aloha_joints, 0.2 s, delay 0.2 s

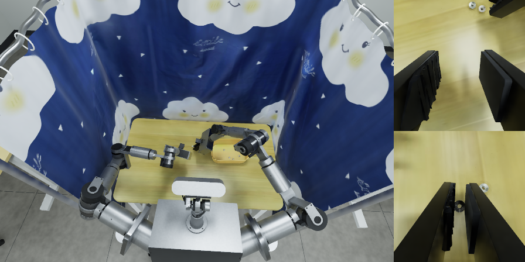R joints -134 -99 112 -64 33 -28 110, 493 25 59, 7 54 -84, 99 -13 0, 10. L joints 4 73 -21 -102 -44 95 -84, 420 106 108, 40 -11 -91, -26 -97 0, 37. Camera -168 6 1277, 54 1 -84, 5 -100 2
[0.078, 1.271, -0.360, -1.782, -0.772, 1.655, -1.461, 0.51, -2.333, -1.728, 1.955, -1.113, 0.569, -0.483, 1.922, 0.14]

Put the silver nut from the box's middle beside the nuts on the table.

[0.090, 1.278, -0.374, -1.783, -0.766, 1.666, -1.454, 0.50, -2.364, -1.734, 1.951, -1.080, 0.562, -0.488, 1.927, 0.06]
